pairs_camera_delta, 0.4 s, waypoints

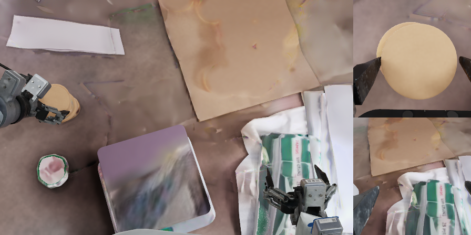R 246 107 971, -5 -62 78, 100 -7 1, 101. L -315 -39 1163, 27 -11 96, 82 55 -17, 93. Camera 1192, 0 -30 -96

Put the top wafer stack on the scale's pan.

L: position x=-2 y=-2 z=-6 rotation rx=+0.0 ry=-0.1 rz=-0.1 grip=-25
